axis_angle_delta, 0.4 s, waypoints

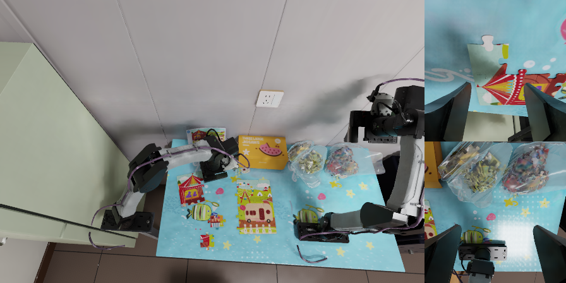R 273 -443 324, 49 0 -87, 2 -100 1, 87. L 213 93 42, -2 0 -100, -96 -29 2, 64. Camera -126 46 1001, 47 2 -88, 6 -100 1

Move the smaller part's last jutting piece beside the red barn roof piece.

right position: 0.0 0.0 0.0
left position: 0.9 0.3 -1.4; rotation: 0.34 -0.51 -0.79 0.8; gripper: 6.4
